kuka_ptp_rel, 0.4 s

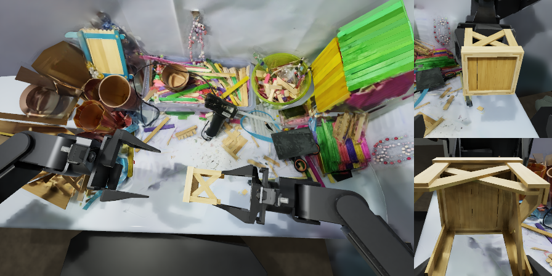R joints -39 54 62 -97 -42 49 -11, 335 -112 164, 0 99 -17, 100 1 5, 59. L joints 32 -38 -47 95 51 -53 -7, 343 31 192, -5 -100 -6, -100 5 0, 86. Camera 314 -85 603, 27 3 -96, 15 -99 1

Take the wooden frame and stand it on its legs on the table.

R: PTP_REL {A1 6.90, A2 -1.69, A3 -4.67, A4 2.34, A5 0.84, A6 -0.65, A7 -8.90}
R: GRIP(53.1)
L: PTP_REL {A1 0.63, A2 6.35, A3 -0.83, A4 -3.86, A5 -3.38, A6 -0.35, A7 2.11}
